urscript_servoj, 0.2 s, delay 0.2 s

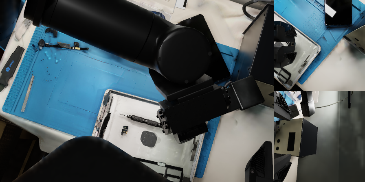R joints 72 -8 -7 -149 -7 -2 4, 268 -226 211, 95 14 -27, 15 -99 2, 82. L joints -77 12 -107 -97 140 47 65, 254 -38 45, 0 1 -100, -78 -63 -1, 10. Camera 154 16 838, 17 6 -98, 31 -95 0
servoj([1.2541, -0.1478, -0.1151, -2.6073, -0.1239, -0.0353, 0.0746]) # right
rq_move(0) # right
servoj([-1.3420, 0.2100, -1.8656, -1.6923, 2.4380, 0.8130, 1.1340]) # left
rq_move(225) # left

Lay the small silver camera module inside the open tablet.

servoj([-1.3208, 0.1683, -1.8542, -1.6437, 2.4112, 0.8528, 1.1116]) # left
rq_move(236) # left
